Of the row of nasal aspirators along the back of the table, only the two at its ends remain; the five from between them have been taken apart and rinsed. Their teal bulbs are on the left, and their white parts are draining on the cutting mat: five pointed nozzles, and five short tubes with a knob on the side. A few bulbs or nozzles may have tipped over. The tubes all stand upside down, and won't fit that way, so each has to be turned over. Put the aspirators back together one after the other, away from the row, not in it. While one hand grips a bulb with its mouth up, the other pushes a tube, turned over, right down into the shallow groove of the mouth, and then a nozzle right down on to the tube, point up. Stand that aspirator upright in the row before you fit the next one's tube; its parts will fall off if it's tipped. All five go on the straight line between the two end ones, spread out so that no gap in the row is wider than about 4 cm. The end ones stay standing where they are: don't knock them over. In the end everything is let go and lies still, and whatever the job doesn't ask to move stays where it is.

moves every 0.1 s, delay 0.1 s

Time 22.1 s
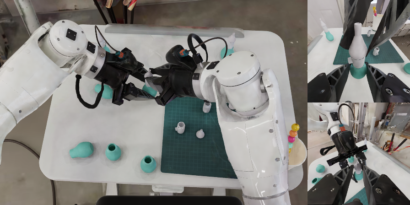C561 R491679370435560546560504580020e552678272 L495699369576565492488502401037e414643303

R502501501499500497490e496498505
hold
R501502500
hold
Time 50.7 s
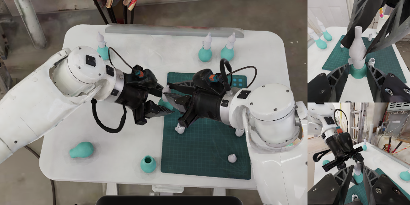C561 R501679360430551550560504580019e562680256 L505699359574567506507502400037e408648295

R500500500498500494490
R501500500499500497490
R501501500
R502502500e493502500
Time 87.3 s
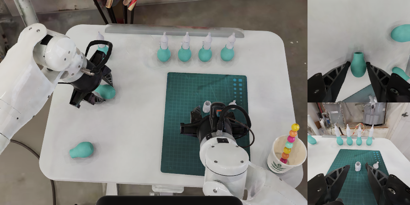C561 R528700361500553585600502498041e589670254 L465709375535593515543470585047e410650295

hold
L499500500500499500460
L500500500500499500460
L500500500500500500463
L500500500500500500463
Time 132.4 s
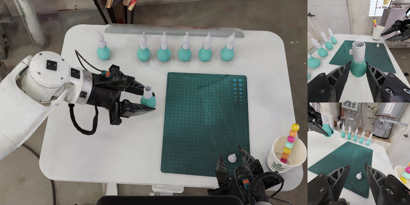C561 R539699328493548588598489514037e613641241 L495696359584554506506501400037e403651286

R510509497490515512500 L501511502
R505504499495509506500 L501507501
R502501500498504503500e496506495 L500504501
L500502501
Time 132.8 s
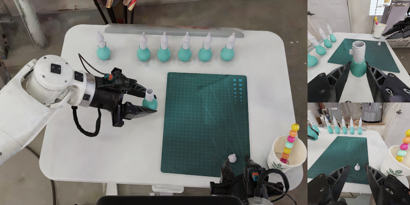C561 R542702327500556583600502498037e612644240 L495699359584554506507501400037e405652286

hold
hold
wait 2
R500503502
R500507504
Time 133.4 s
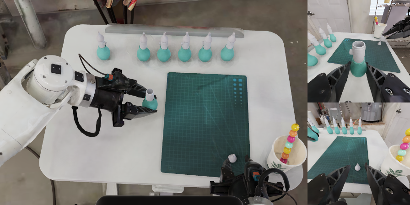C561 R542702327500556583600503499037e611645239 L495699359584554506507501400037e405653286

R501513507
R501517509
R501519509
R501518509
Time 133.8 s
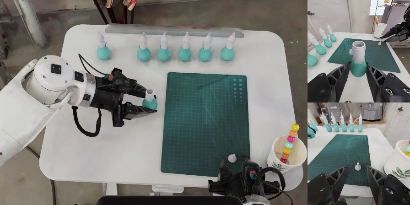C561 R542708330500556583600503499037e609648239 L495699359584554506507500400037e405653286

R501513507
R501509506
R501504504
R501502502
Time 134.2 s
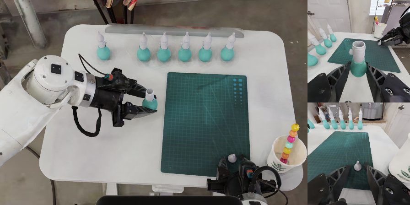C561 R542712332500556583600502499037e607651239 L495699359584554506507500400037e405653286

hold
hold
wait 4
R500500500500500500462
R500500500500500500462
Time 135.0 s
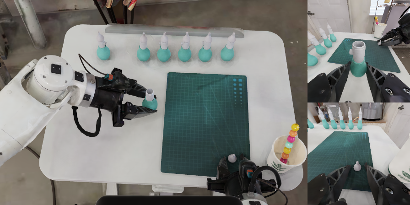C561 R542713332500556583600502499023e607651239 L495699359584554506507500400037e405653286

R500500500500500500477
R500500500500500500481
R500500500500500500481
R500500500500500500481
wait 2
R500498500
R500496500
R495487503501497500490
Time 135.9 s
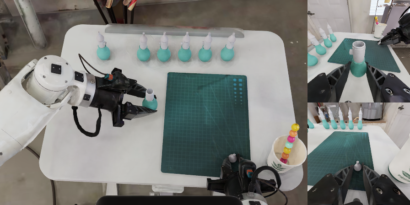C561 R542712332500556583600502499020e608650240 L495699359584554506507500400037e405653286

R491480506502494500490
R479470513505485501490
R469466518507478501490
R462463524509474501490
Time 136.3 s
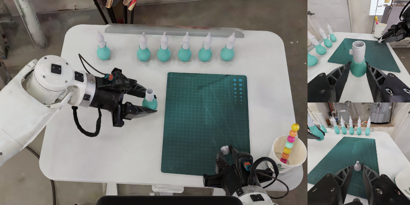C561 R533702336482551584598503519020e611646243 L495699359584554506507500400037e405653286

R457463527510471503490
R458462529510470504490
R460463530510470504490
R460462531510471505490
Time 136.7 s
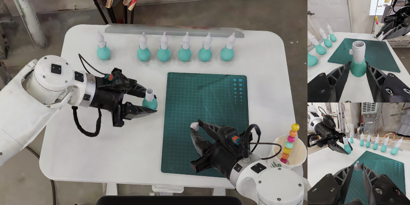C561 R513688346441538571578505562020e612644252 L495699359584554506507500400037e405653286

R460462533509471506490
R464468530507476506490
R470474528506481505490e474524535
R478488518503487504490e479518525
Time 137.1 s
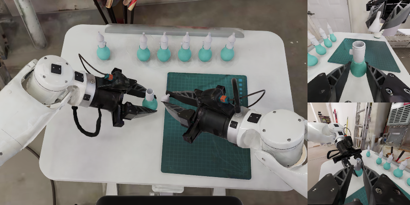C561 R497676355416527546549503587020e607650263 L495699359584554506507500400037e405653286

R487495514502494503490
R493502507
R495504503
R498503501
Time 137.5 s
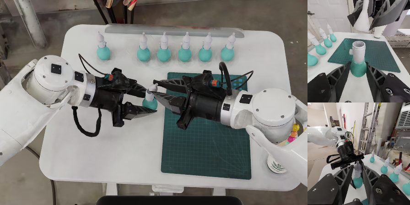C561 R493675359413524542544502590020e602654269 L495699359584554506507500400037e405653286

R499502500
hold
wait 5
R500503501
R499505501
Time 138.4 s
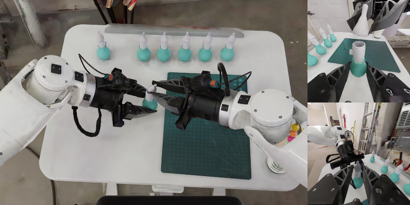C561 R493676360413524542544502590020e601655270 L495699359584554506507500400037e405653286

R498505500
R498503500
R498502500
R497501501
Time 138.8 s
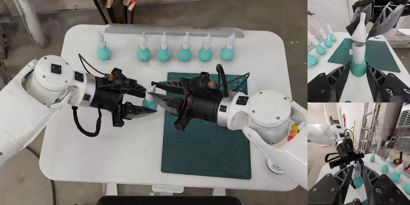C561 R492678360413524542544502590020e600655270 L495699359584554506507500400037e405653286

R497501501499500499490
R497500502499500498490
R498499502497500493490
R498500500495500488490
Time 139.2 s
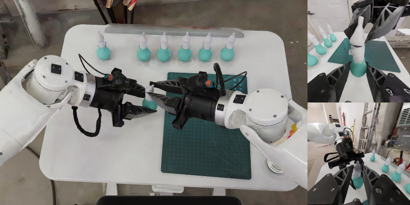C561 R491679360414530542544503590020e600655272 L495699359584555506507500400037e405653286

R498499500495500487490
R498499500495500488490
R498499500496500490490
R499499500496499491490
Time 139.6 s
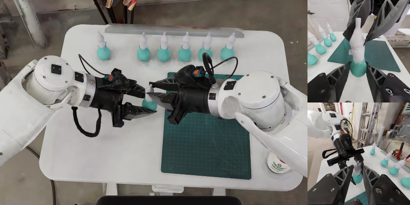C561 R491679361421548539545502589020e599653277 L495699359584554506507500400037e405653286

R500500499497499494490
R500501499499500497490
R500503498
R501503498
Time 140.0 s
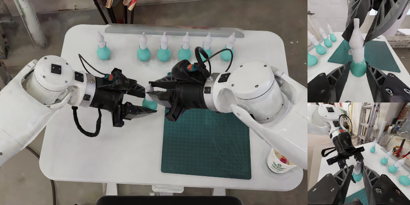C561 R491679361424553538545501589020e598652280 L495699359584554506507500400037e405653286

R501503499
R501503499
R501503499
R501503499
R501503499
R501503499
R501502499
R501502499
R501502499499500499523
R501502499499500499523
R500501500500500500518
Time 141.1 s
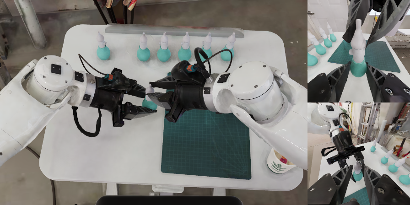C561 R491680360424554537545502589039e598652280 L495699359584554506507500400037e405653286

hold
hold
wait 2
R502498499
R504498498
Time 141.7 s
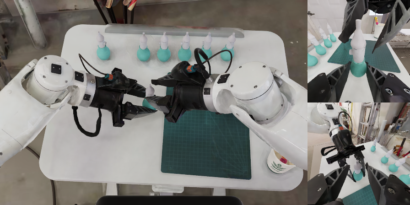C561 R492680360424554537545502589041e599652279 L495699359584554506507501400037e405653286

R510497495 L499501500
R516495493 L499501500500499500490
R522496494500504500500 L496501508500492500490
R526497496500507500500 L493502516500486500490
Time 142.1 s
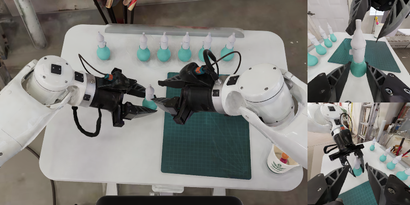C561 R498679359425554539547501588041e602650275 L495699361583554510512501401037e404653284

R525499499499509501500 L487504527501476500490
R524501503499512500500 L483505536501467500490
R522502504499513500500 L480506539500462499490
R521502503499512501500 L481506541500460498490
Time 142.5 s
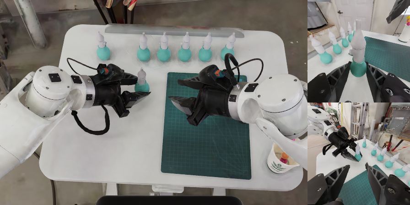C561 R508679360433554551561502579041e607648268 L487700378569554548555503417037e407659278

R522502503500512500500 L482506541500460498490
R522502504500512500500 L482505542501460498490
R521502504499512501500 L483504542501460498490
R522502504499513501500 L483507541500461498490e572524510
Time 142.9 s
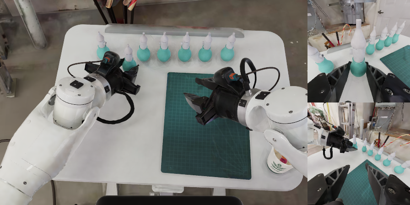C561 R518680362443553562575503566041e609647262 L478702397529552580593503464037e422669275

R522501504499513500500 L488508533500470498490
R522502503499512500500 L493508525500478497490
R521501504500512500500 L494509515500487499490
R521502504500512500500 L499510507500495499490
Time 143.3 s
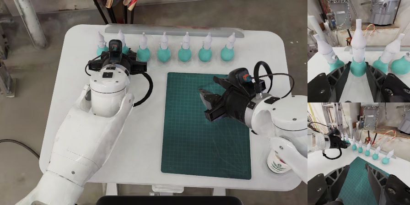C561 R528680365456554572586502551041e610647258 L474706407502552586600501497037e441674279

R516501503499509501500 L497510503
R513501502499508501500 L498508501
R508500501500505501500e497506494 L500504500
R502500499 L501502500
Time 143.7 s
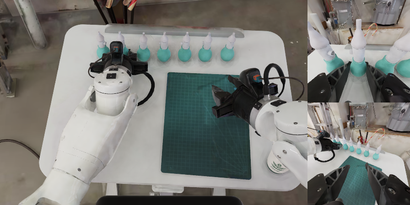C561 R534681366465554576592503540041e610648255 L473709408500552586600501499037e443674280

hold
hold
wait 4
L500500500500500500514
L500500500500500500510
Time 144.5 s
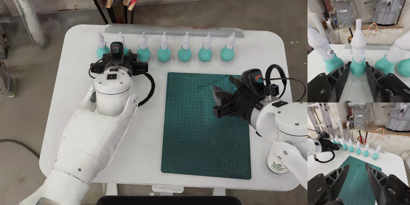C561 R534681366464554576592504540041e609649254 L473709408501552586600501499038e443674280

L500500500500500500508
hold
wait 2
L500499498
L500499496
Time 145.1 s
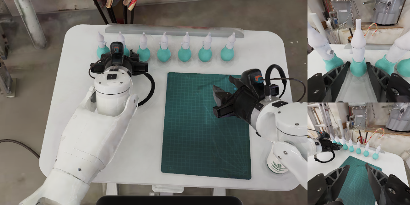C561 R534681366464554576591504540041e609649254 L474709408501551586600501499047e443674279

L500496488
L498493481
L498486473
L498480468
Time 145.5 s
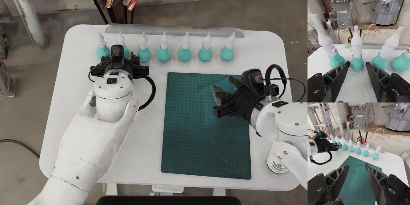C561 R534681366464554576591504540041e609649254 L474705401501552586600501498047e442676274

L500471467
L499465468
L499467475
L499472481
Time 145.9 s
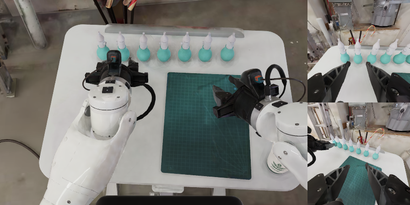C561 R534681366464554576591504540041e609649254 L474693389501552586600501498047e441678265

L499485489
L499494496
L498500498
L498500499
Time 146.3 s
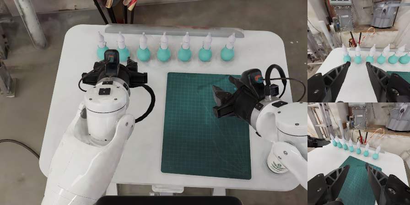C561 R534681366464554576591504540041e609649254 L474688386501551586600501498047e441678263

hold
hold
hold
hold
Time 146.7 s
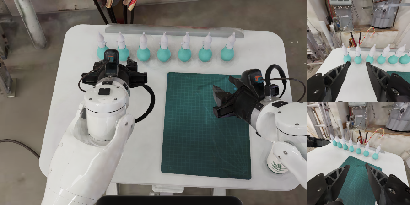C561 R534681366464554576591504540041e609649254 L474689386501551586600501498047e441678263

hold
hold
hold
hold
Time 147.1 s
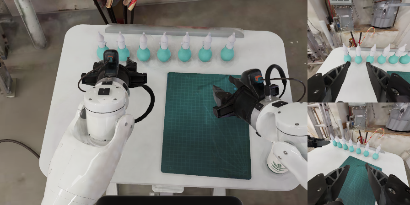C561 R534681366464554576591504540041e609649254 L473689386501551586600501499047e441678263

hold
hold
hold
hold
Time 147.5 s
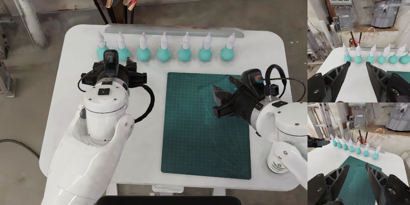C561 R534681366464554576591504540041e609649254 L473689386501551586600501499047e441678263

done
